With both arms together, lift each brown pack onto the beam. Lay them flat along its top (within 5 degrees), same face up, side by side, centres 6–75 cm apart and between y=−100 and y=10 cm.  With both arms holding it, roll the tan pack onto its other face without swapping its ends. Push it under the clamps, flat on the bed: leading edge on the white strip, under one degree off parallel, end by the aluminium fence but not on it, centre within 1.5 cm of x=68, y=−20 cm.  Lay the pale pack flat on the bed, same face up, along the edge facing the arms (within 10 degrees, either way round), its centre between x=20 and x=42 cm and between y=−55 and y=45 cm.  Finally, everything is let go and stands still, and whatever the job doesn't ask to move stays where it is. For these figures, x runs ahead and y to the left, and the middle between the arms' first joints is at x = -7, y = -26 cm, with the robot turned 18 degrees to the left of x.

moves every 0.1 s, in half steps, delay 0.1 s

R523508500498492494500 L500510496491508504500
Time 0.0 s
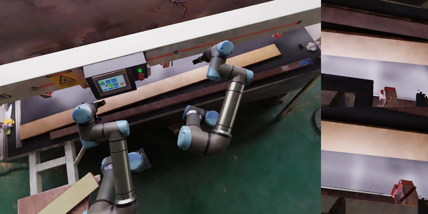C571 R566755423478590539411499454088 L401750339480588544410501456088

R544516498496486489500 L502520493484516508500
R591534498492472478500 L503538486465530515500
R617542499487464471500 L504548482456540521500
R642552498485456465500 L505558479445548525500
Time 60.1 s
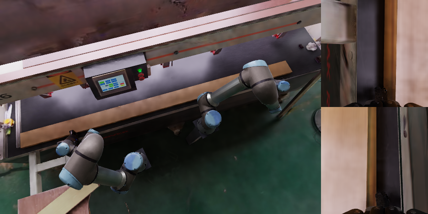C571 R727848431511584553525550417001 L334848313481586547475450583000

R494500519 L494500517
R495500526 L492500524
R491500533 L489498532
R486500552 L483498551
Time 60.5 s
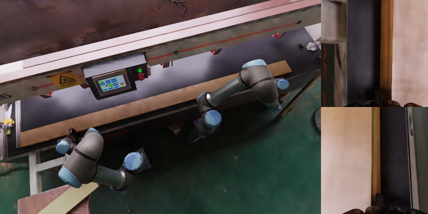C571 R726848435511584553525550417000 L333848317480586546475450583000

R480500565 L479498563
R475500580503500501500 L476500579504500500500
R475500586508500504500 L474500585507500502500
R472500590510500505500 L472498590512500504500
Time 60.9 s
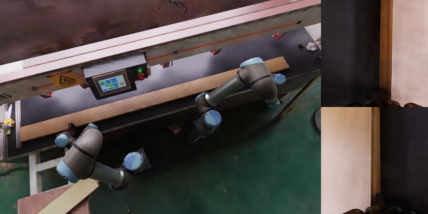C571 R722848447511583555525551418000 L329848330480585548475448582000

R472498592512498504500 L472496592512502504500
R472498590512500504500 L472498590512502504500
R472498592514500503500 L474498591512500504500
R472500592514500503500 L474498589514500503500
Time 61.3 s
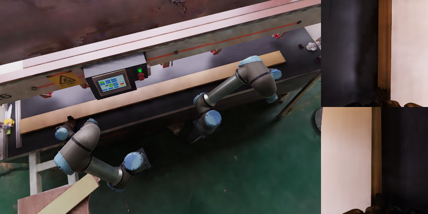C571 R718848463509579561523558422000 L324848346478581554477442578000

R472500592512498504500 L474498589514500503500
R472500592512500504500 L472498590514500503500
R471498592513500506500 L474498589513500506500
R470500590515500505500 L474498589513500506500
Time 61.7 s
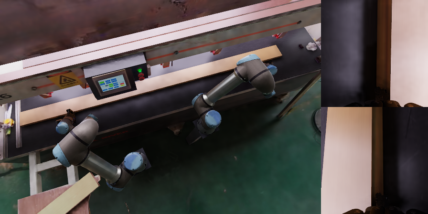C571 R713848480507574567522564427000 L319848362476576561478435572000

R470498590515498505500 L474498589512500504500
R472500590514500503500 L472498590514500503500
R472498592512500504500 L474498589514500503500
R472500590512500504500 L474498589512502504500
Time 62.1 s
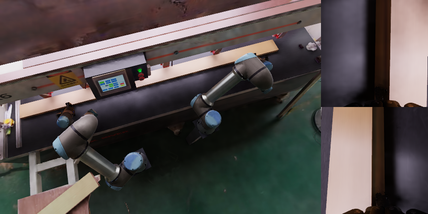C571 R708848495505568573520571433000 L314847378474570567480428567000

R470498590512500504500 L474498589512500504500
R470500590510500503500 L474498589510500503500
R471500592508500504500 L474500589510500503500
R475502586 L474500585
